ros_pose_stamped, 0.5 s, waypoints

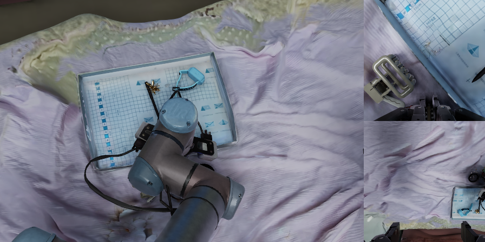R 375 -333 456, 48 2 -88, 0 100 2, 88. L 526 38 37, -8 9 -99, 77 -62 -12, 13. Camera 126 94 1396, 36 -8 -93, -21 -98 0
right_pose: {position: {x: 0.3754, y: -0.3333, z: 0.4557}, orientation: {x: 0.003, y: 0.968, z: 0.011, w: 0.249}}
right_gripper: {position: 0.0876}
left_pose: {position: {x: 0.5259, y: 0.0378, z: 0.0368}, orientation: {x: -0.901, y: -0.430, z: 0.017, w: 0.058}}
left_gripper: {position: 0.0134}

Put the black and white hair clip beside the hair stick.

left_pose: {position: {x: 0.5357, y: 0.0370, z: 0.0741}, orientation: {x: -0.904, y: -0.424, z: 0.017, w: 0.058}}
left_gripper: {position: 0.0001}
